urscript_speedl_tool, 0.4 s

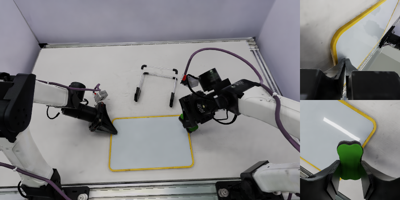R 126 633 350, -43 85 29, 82 24 53, 32. L -155 704 357, 79 61 0, 61 -79 6, 0. Camera 719, -2 82 58, 100 2 0

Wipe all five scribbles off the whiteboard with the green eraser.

speedl(in_tool([-0.009, 0.010, -0.025, 0.08, 0.06, 0.08]), a=5) # right
rq_move(255) # right
speedl(in_tool([0.000, 0.000, 0.000, 0.00, 0.00, 0.00]), a=5) # left
rq_move(255) # left
